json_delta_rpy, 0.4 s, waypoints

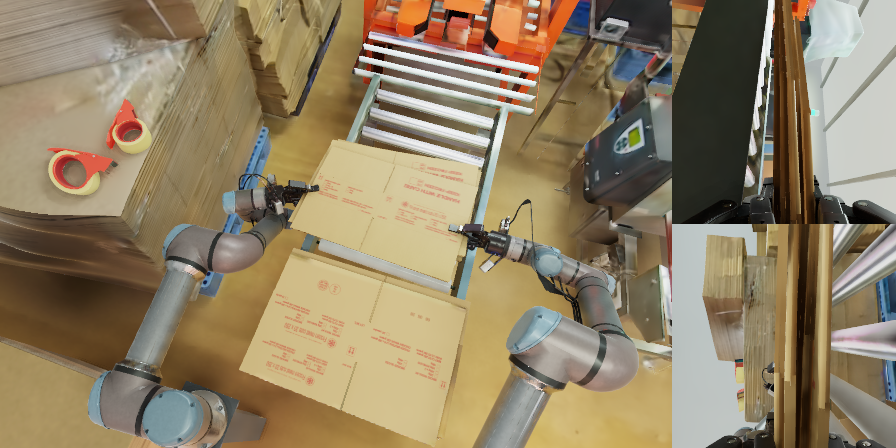R 762 -123 882, 3 100 -7, -3 -7 -100, 28. L 781 349 848, 42 -90 7, 2 9 100, 29. Camera 83 41 2126, 42 14 -90, 32 -95 0

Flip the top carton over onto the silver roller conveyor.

{"right": {"position": {"x": 1.3, "y": 0.0, "z": -8.6}, "rotation": {"roll": 0.3, "pitch": -1.1, "yaw": 0.0}, "grip": 0.00}, "left": {"position": {"x": 1.2, "y": -0.7, "z": -9.0}, "rotation": {"roll": -0.1, "pitch": -0.7, "yaw": 0.5}, "grip": 0.00}}
